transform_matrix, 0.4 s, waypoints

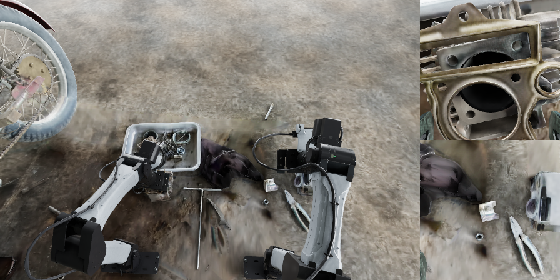R 270 -289 314, 45 3 -89, 3 -100 -2, 98. L 259 192 116, 16 -1 -99, -6 -100 0, 85. Camera -89 -40 972, 55 3 -84, 4 -100 -1
right matrix: 0.892 0.032 0.451 0.270 0.022 -0.999 0.029 -0.289 0.452 -0.016 -0.892 0.314; gripper: 0.098
left matrix: 0.985 -0.057 0.162 0.259 -0.056 -0.998 -0.011 0.192 0.163 0.002 -0.987 0.116; gripper: 0.085

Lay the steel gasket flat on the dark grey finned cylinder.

right matrix: 0.892 0.033 0.451 0.270 0.022 -0.999 0.029 -0.289 0.452 -0.016 -0.892 0.314
left matrix: 0.987 -0.046 0.154 0.258 -0.046 -0.999 -0.005 0.193 0.154 -0.002 -0.988 0.109; gripper: 0.045
